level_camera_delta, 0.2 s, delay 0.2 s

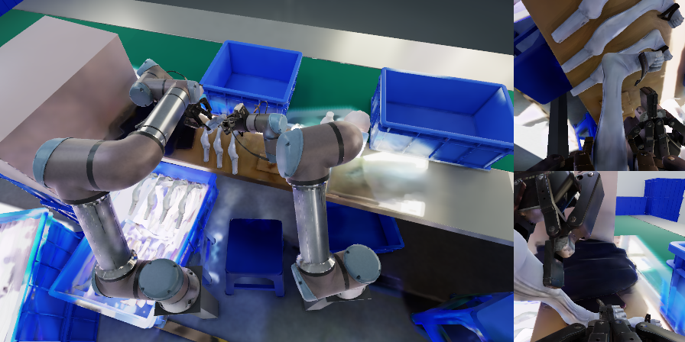R -171 888 816, -82 41 40, 43 -2 90, 0. L -199 833 756, 66 71 -23, 51 -20 84, 36. Camera 1066, -1 85 53, 100 1 0

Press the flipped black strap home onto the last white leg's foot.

R494499503500500500501 L500500500500500500483
